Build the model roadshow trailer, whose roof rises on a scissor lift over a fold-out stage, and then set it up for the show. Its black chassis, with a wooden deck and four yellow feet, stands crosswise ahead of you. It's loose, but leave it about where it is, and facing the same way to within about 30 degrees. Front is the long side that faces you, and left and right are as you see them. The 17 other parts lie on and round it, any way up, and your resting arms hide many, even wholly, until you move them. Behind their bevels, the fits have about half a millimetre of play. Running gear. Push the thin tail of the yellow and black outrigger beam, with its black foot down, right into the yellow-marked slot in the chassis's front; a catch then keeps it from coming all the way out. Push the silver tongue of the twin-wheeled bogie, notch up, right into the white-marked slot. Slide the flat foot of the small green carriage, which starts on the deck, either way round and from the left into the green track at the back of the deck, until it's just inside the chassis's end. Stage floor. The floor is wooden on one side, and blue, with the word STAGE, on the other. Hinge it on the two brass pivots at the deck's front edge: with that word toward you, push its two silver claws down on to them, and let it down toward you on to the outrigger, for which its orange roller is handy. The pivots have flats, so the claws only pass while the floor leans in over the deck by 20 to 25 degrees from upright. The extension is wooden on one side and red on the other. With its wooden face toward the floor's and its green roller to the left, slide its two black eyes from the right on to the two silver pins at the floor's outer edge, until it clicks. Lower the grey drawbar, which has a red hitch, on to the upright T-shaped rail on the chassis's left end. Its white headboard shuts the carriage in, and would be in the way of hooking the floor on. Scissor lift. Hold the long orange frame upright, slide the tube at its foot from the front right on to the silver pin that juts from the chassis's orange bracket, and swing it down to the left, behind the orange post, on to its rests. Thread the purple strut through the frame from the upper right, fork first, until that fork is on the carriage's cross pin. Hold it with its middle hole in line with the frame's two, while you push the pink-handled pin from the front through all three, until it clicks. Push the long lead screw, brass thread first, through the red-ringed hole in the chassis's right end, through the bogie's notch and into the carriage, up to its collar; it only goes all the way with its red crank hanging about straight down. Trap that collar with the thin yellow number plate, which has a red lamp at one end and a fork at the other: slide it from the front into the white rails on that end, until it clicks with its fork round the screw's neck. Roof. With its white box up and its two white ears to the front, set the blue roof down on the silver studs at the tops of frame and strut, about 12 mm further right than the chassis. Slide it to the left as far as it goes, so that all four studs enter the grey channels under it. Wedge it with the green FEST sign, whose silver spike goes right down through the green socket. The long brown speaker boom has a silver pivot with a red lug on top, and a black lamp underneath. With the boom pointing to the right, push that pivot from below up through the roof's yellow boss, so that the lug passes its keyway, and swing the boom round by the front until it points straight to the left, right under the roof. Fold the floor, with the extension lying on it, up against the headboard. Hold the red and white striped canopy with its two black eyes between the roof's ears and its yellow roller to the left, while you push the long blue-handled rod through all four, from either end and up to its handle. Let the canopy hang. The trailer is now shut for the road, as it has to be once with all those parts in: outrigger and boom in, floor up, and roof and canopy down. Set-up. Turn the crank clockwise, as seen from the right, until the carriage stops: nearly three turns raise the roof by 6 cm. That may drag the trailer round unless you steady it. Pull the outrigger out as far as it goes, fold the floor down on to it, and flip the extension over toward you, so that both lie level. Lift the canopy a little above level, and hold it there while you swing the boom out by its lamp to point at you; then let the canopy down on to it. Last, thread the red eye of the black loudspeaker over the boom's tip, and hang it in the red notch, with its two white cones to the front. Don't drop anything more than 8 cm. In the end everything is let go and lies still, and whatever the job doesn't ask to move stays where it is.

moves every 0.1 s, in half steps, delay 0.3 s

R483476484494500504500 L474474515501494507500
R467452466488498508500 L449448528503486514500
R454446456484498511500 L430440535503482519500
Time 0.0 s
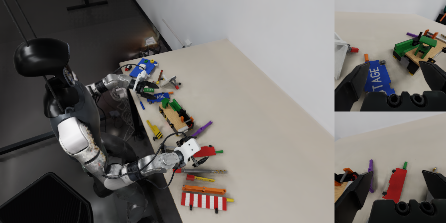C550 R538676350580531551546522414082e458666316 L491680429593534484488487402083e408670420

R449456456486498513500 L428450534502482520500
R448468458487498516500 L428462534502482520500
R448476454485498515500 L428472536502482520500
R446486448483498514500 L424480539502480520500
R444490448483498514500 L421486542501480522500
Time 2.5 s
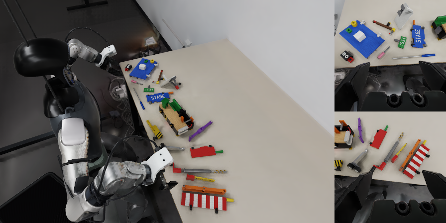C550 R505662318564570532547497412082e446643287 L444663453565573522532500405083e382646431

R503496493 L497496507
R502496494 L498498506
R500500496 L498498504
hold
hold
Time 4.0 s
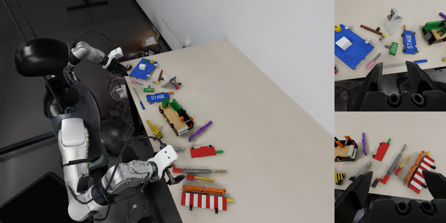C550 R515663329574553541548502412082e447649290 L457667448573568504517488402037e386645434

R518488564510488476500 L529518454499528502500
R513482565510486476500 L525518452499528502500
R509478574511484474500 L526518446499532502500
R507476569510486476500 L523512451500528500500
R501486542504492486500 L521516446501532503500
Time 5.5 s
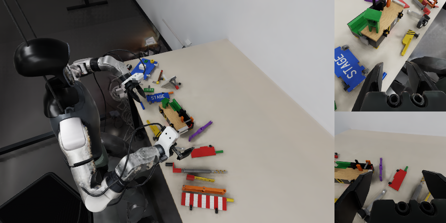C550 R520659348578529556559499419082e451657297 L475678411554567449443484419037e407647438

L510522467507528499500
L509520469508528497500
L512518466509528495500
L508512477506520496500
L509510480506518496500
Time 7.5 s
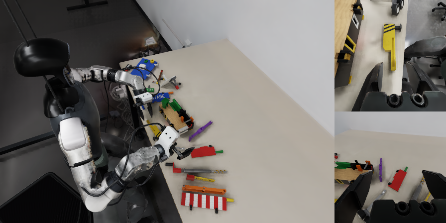C550 R520659348578529556558499419082e451657297 L480689396529572437414491450037e423652434

hold
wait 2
L505512493501502498500
L507520488503502499500
L510524487
L508522492
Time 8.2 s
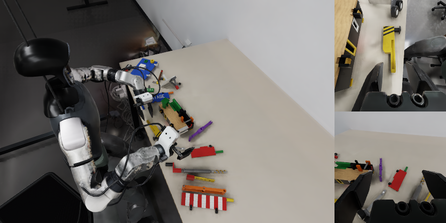C550 R520659348578529556558499419082e451657297 L481690395529572437413492452037e425652433

L508518492
L506516492
L503512497
L503512497
L502512494
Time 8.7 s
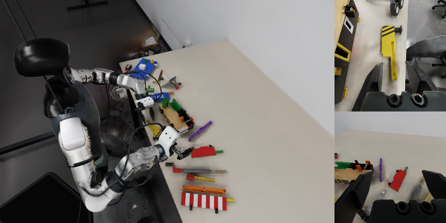C550 R520659348578529556558499419082e451657297 L482693392528572437412493452037e426654431

L504514491
L502512494
L501510498
L499506502
L497504501
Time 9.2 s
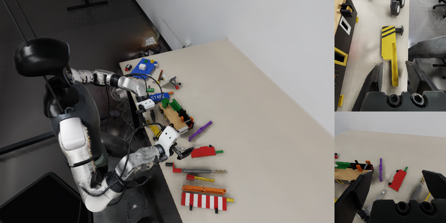C550 R520659348578529556558499419082e451657297 L483695391529573437413493452037e427655430

hold
L497504501
hold
hold
L500500500502500501464
L500500500502500501464
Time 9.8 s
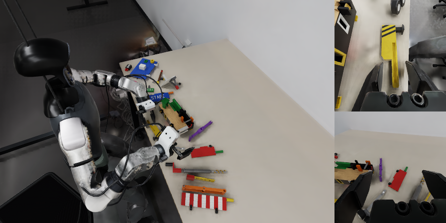C550 R520659348578529556558499419082e451657297 L483695390529573437413493452037e427655430

L500500500502500501479
L500498500500502500491
L500498500500502500491
L500498500501500498492
L500470500
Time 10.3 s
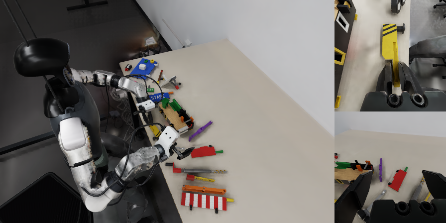C550 R520659348578529556558499419082e451657297 L483696391528573438413493452010e427655430

L500442500
L501450498
L500474496
L500494496
L501494498
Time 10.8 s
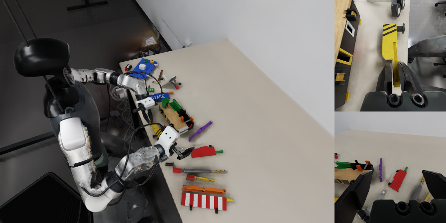C550 R520659348578529556558499419082e451657297 L483689391529574440413495452010e427653431

L501494498
L501496498
hold
hold
hold
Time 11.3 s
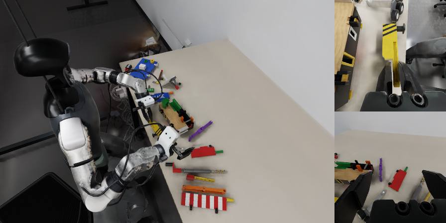C550 R520659348578529556558499419082e451657297 L483689391529574439413494451010e428652432

hold
R511474505496500483460 L502480505504502486492
R521448507492502468460 L503462512508504471492
R526430509489502456460 L504448515511506459492
R527426507488502453478 L504446515515506456492
R522426510489502454490 L504444515515504454492
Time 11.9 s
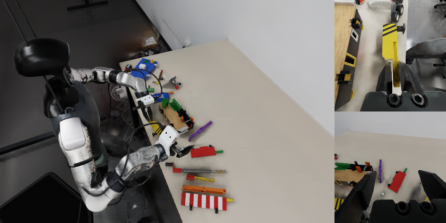C550 R523653349581521555558491419044e453656298 L483685392535572440412503453010e425651433

R516424513489500454500 L501442513515506454492
R509424515489500454500 L499442513517508455492
R504424517488500453500 L498444514517508455492
R496424520488498453500 L494448513519508456492
R490424522488496451500 L494448513519508456492
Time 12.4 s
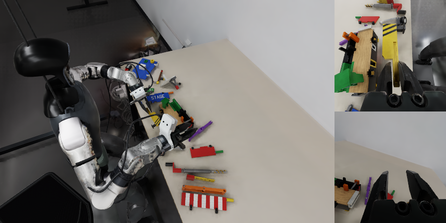C550 R527638352584499554551469420028e457655299 L483675396552565445415532457010e418648437

R483426523490496452500 L493450510520510459492
R479428524490496452500 L494452508520512459492
R474432526489496454500 L493456510520512459492
R468432528488494453500 L494460508522514459492
R462438532488492453500 L494464508522514459492
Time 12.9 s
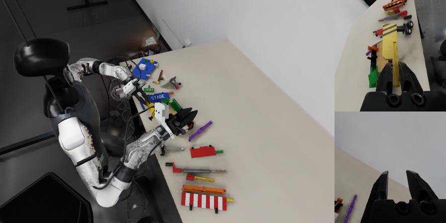C550 R524623357578476558539447425028e460652299 L482664398567554448427561469010e410645439

R460442533488492453500 L494468508523514462492
R455448533487492455500 L496474509523514462492
R453450532487492455500 L499476513523514462492
R451458533487492455500 L498484514524516465492
R446460533487490455500 L495490515524516465492
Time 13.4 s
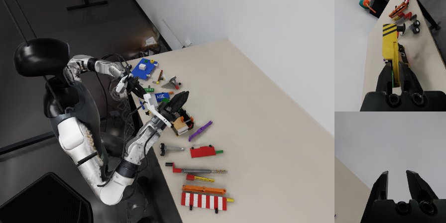C550 R516609364562457565523430432028e463650300 L480657400575541448446583488010e404642440

R444468534487490455500 L495500515525516467492
R444472534486490457500 L495506515525518467492
R442480534486490457500 L495518515526520470492
R440486533485490459500 L492528514525522472492
R440492533483490458500 L490544513524526475492
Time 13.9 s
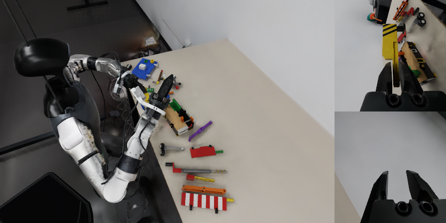C550 R503600372538446575501419442028e466646300 L480654402577529443473596511010e403643440

R438496532483488458500 L487556510522528479492
R441502531483488458500 L490546509516518489492
R442508529483488460500 L491530505507508499492
R446516529481490459500 L497512503
R447520527480490461500 L498506504
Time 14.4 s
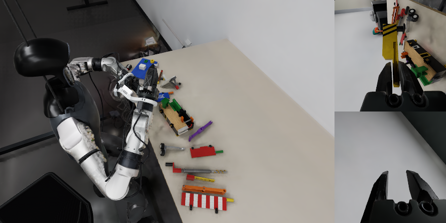C550 R490599379515448584481415450028e468643301 L478661404571525434493596528010e405645439

R448526525480490461500 L499504502
R450532524479490463500 L499504502
R454538521477490462500 L499504502
R456540520477490462500
R462544518477490462500e508492506
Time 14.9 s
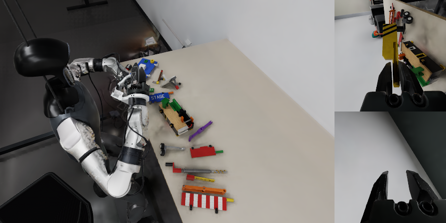C550 R477605386491462592458418462028e470640302 L478662404570525433493595529010e405646439

R465548515477490464500
R471554511475492463500
R476558511474492465500
R482560507474494465500
R485562504471494466500
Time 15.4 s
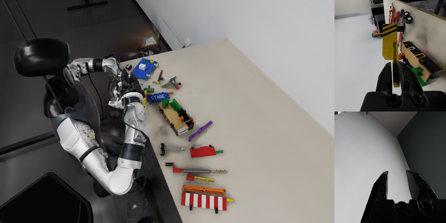C550 R467615389475484596437427472028e472637302 L478662404570526433493595529010e405646439

R493564501471496466500
R496564500471494466500
R502566494471496466500
R508566492471498466500
R514566487469498465500
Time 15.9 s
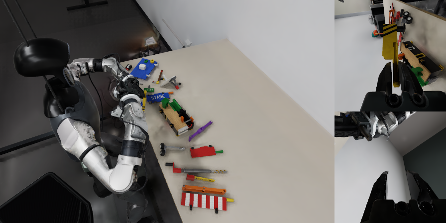C550 R464628390469509595422440481028e472634303 L478662404570526433493595529010e405646439

R517564486469498467500
R526562481469500467500
R529562478469502467500
R538558473469504467500
R541554470469504467500
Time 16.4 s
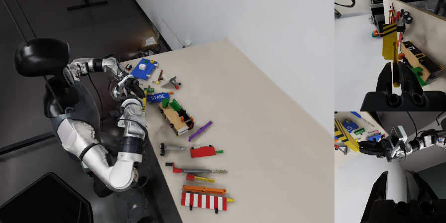C550 R466642387473539588409460490028e473631303 L478662404570526433492595529010e405646439

R531534479478504480500
R530526480483504484500
R530524480483504484500
R535526480482504481500
R526516485488504486500
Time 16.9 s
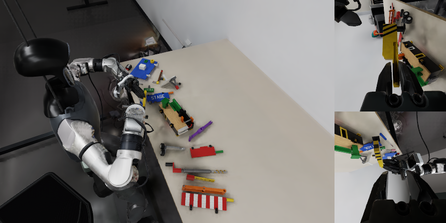C550 R472652381484560578403478497028e473628303 L478662404570526433492595529010e405646439

R520516494491504490500
R514516502494504493500
R513518506495502496500
R513516506495502496500
R515512506496504494500
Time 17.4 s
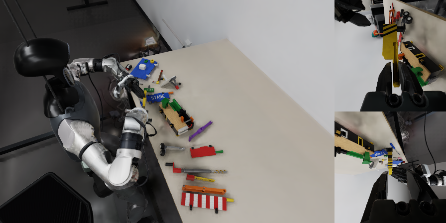C550 R476657379492569572401488500028e474627304 L478662404570526433492595529010e405646439

R515512506496504494500
R513512506498504495500
R512508503
R510502502
R506498502
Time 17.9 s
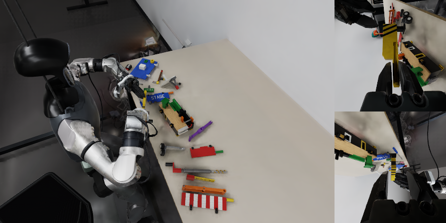C550 R477661380494572570400491501028e475629305 L478662404570526433492595529010e405646439

R504498502
R503498503
R503498503
hold
hold
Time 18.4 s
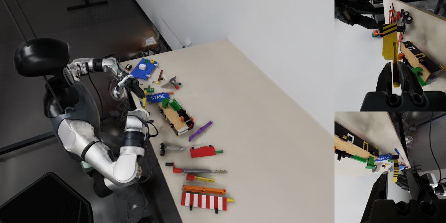C550 R478661380496572570400493501028e475629306 L478662404570526433492595529010e405646439

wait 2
R497510516504498502500
R495520531505498504500
R500520526
R502520520
R504520517
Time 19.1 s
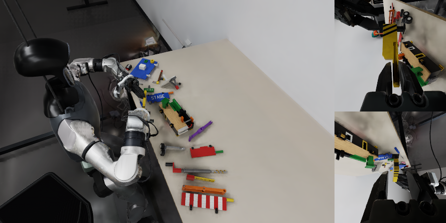C550 R477662383494570571400491500028e476631307 L478662404570526433492595529010e405646439

R500522520
R504518515
R502512510
R501510507
R500510509
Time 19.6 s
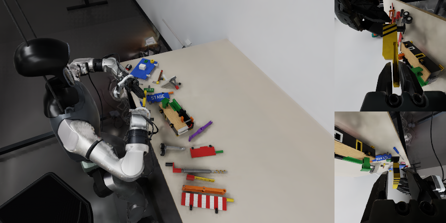C550 R477667387493570571401490501028e478635312 L478662404570526433492595529010e405646439

R499510513
R501512513
R500510509
R502504505
hold
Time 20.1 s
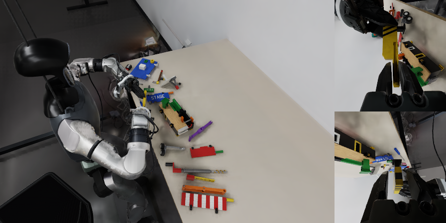C550 R478669389494570571401490501028e479637314 L478662404570526433492595529010e405646439

hold
hold
hold
R498500499501500498471
R498500499501500498472
R498500499500498500485
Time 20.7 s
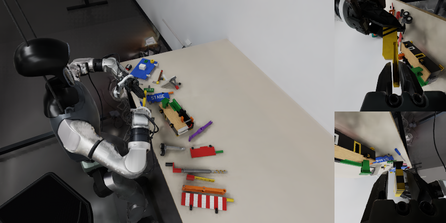C550 R478670390494570571401490502028e479637315 L478662404570526433492595529010e405646439

R501500498500500500490
R503500499500500500490
R501500498500500500490
hold
hold
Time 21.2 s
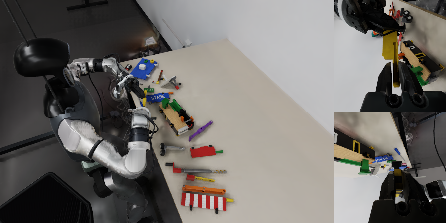C550 R478670390494570572400491501010e479638315 L478662404571525434492595529010e405646439

hold
hold
L500500500501500498518
L502500501501500498518
L502500501502500501514
R498498504
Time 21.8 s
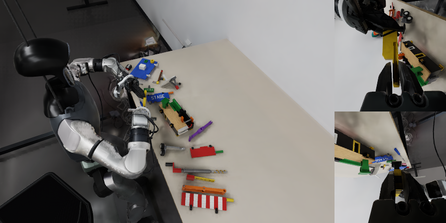C550 R478670390494570571400490501010e479638314 L478662404570525433493596529019e405646439

hold
hold
hold
L492496509
L484494517
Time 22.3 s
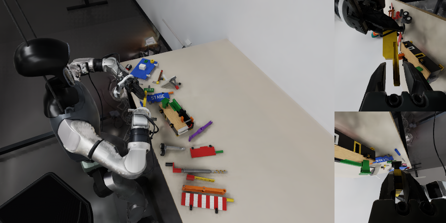C550 R478670390494570571400490501010e479637314 L478662404570526433492595529027e404645439

L479490519
L484490517
L486490513
L488492512
L488492512
L488492512
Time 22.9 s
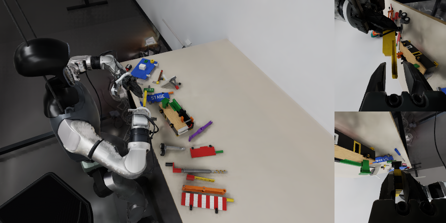C550 R478670390494570571400490501010e479638314 L474661407570527434492595529027e402643440

L491494511
L495496507
L498498504
hold
hold
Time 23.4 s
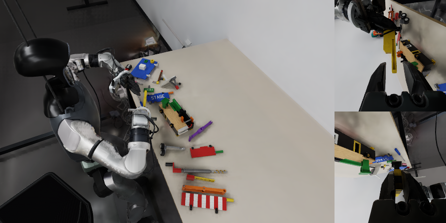C550 R478670390494570571400491501010e479638315 L472660410570526433492595529027e400641440

R503482508506516502490 L501478498499486508540
R505464513512532503490 L503456493497474516540
R504454515514540504490 L505450485494468524540
R505454513514542502490 L509454480489468526523
R507466509511542500490 L505474485487470529510
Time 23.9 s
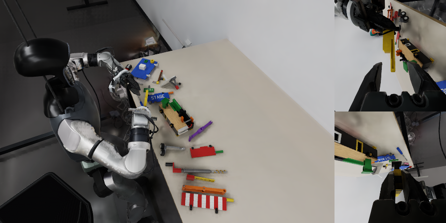C550 R479667391501568574401491510010e479638315 L472658410573531439485594530060e399638440

R508470506510544498490 L503490488488472532500
R510482498503546497490 L498506495488472534500
R508490492501546498490 L496514500488472534500
R504502486500544500490 L492520508489470536500
R501510483498544504490 L493524510489470535500
